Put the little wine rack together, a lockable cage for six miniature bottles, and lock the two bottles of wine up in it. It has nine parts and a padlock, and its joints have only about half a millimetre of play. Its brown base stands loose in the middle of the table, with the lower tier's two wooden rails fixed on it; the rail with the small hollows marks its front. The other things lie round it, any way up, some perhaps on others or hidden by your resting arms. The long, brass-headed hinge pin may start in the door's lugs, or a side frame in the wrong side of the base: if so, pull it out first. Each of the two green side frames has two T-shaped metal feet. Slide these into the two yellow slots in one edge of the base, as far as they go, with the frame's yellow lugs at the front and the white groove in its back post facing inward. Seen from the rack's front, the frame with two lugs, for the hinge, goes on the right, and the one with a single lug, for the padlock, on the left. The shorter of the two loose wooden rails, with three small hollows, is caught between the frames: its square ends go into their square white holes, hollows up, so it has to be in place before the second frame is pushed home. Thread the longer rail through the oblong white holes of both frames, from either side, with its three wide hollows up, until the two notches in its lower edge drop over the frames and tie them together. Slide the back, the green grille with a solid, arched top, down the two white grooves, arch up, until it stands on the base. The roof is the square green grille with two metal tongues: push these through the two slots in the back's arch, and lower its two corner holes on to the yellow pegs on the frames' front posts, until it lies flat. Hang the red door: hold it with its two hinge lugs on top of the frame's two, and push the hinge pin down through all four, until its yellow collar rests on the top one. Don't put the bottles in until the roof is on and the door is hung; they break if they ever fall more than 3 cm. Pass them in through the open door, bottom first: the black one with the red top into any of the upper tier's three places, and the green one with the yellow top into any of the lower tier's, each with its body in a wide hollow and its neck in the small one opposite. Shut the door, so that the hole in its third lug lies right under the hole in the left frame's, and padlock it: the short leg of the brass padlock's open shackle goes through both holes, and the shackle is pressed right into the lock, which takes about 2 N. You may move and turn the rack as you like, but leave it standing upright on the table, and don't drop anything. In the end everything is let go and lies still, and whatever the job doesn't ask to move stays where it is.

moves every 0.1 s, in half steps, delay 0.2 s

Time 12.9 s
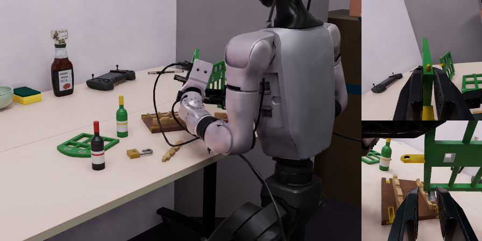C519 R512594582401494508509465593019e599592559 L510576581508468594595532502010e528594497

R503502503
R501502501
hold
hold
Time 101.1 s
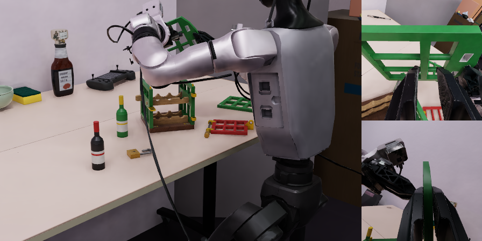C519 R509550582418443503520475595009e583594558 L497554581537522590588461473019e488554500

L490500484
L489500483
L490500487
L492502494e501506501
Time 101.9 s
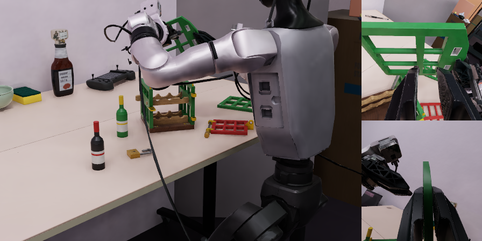C519 R509550582418443503520475595009e582594558 L496552578539521590587460471019e488554497

L492506500
L497504500
L497504500
hold
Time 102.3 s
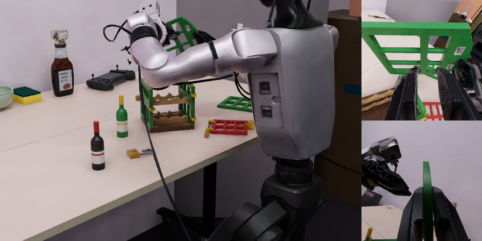C519 R509550582418443503520475595009e582594558 L495553578538522590588461473019e488554497

hold
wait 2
R491496506497496489492 L480522494495498489500
R483490511496494476492 L459542487489496477500
R481490512493494473492 L452548485488494476500
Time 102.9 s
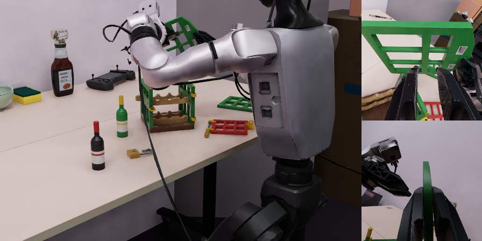C519 R509549582417444502520474595009e582594559 L495554578538522590587459473019e488554497

R480494517491494470492 L451550484488494473500
R477498517491494467492 L448552484486492471500
R480500517491494467492 L451550486486492474500
R480504517491494467492 L452552485488492473500
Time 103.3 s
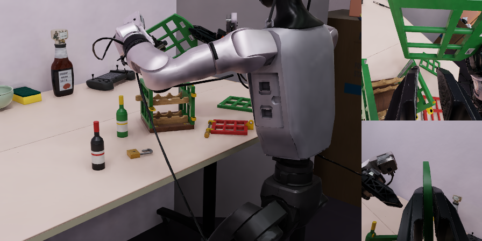C519 R505546584409459499511473596009e580591567 L485563575538522590580443481019e488555497

R477504519491494464492 L449552485488492470500
R480504519491496467492 L454546486489492474500
R478506521489496463492 L472530491492496486500
R474508522488494459492 L489514494494498494500
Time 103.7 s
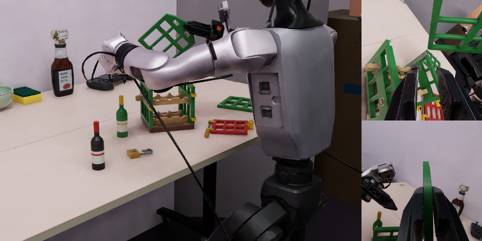C519 R501545585403476496502474597009e574585576 L477571573537522590570429489019e488556500

R470508526488492453492
R470514529485492450492
R471516531485494450492 L501498501
R471516531485494450492 L501496501
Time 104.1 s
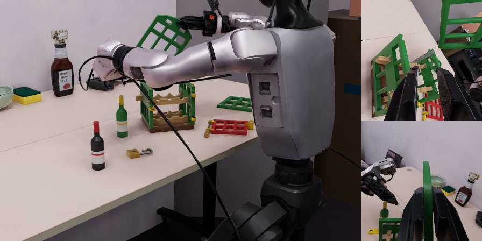C519 R496543588400500490490477597009e567574585 L475573572536524590568427492019e488555502

R471518528487494449492
R471518528488494450492
R473522526487494452492
R477524525487496457492
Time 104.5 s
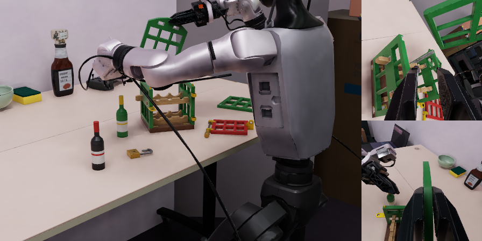C519 R490544591405528484480485597009e562559591 L475573572537524590568427492019e488555502

R484520524489498469492
R491516522493502481492
R495512524497504491492
R497508520499504496492
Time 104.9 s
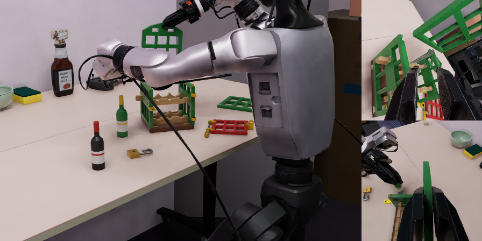C519 R487549592414547478473496596009e558548591 L475573572537524590568427492019e488555502

R497502517
R497500517499502499492
R495498515
R497494514
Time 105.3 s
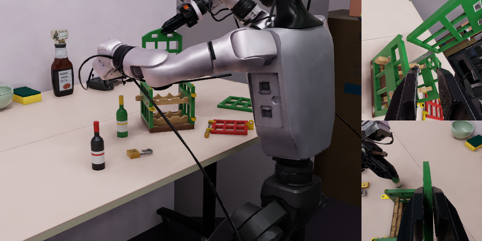C519 R486552594416550478473497596009e558547591 L475573572537524590568427491019e488555502

R498488510
R498486507
R498486507
R500484506
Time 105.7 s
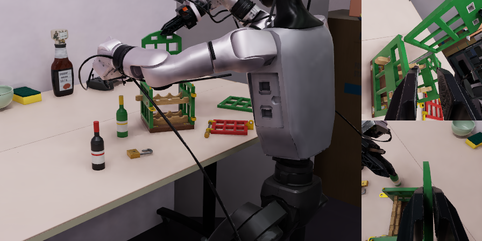C519 R486553595417551478473497596009e558546591 L475573572537524590568427491019e488555502

R500486506
R500490503
R500496503
hold
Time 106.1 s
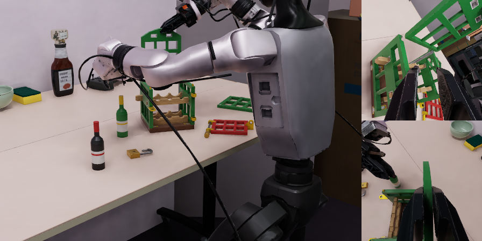C519 R486551596416550478474497596009e558546591 L475573572537524590568427491019e488555502

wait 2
R500506503
R501512504
R501512504
R500508503
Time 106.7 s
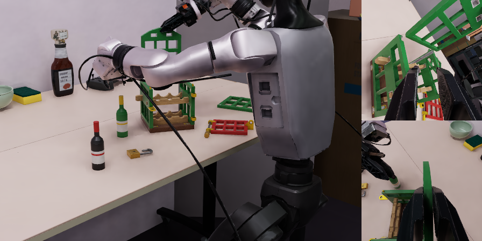C519 R486552596416549478474497596009e558546591 L475573572537524590568427491019e488555502

hold
R501504501
R501504501
R500504500
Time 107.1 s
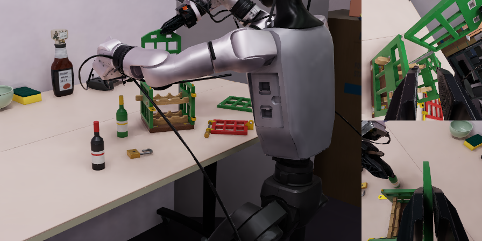C519 R486552596416549478474497596009e558547591 L475573572537524590568427491019e488555502

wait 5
R500504500500500497492
R500508500
R499512501
R499514501
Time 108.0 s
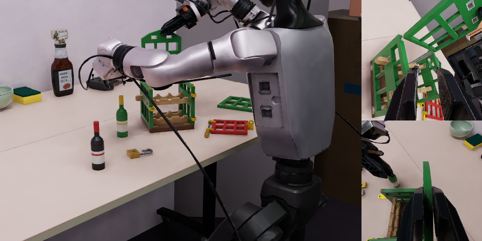C519 R486553596416550479474497597009e558547591 L475573572537524590568427491019e488555502

R499518499
R499520499
R499512499
R499506499
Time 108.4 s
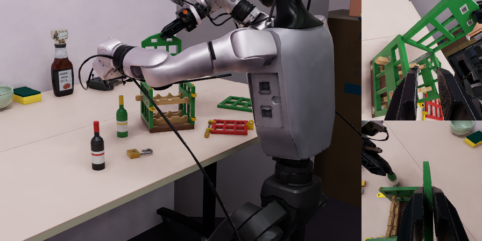C519 R486556596416550479474498597009e558548591 L475573572537524590568427491019e488555502

hold
hold
hold
hold
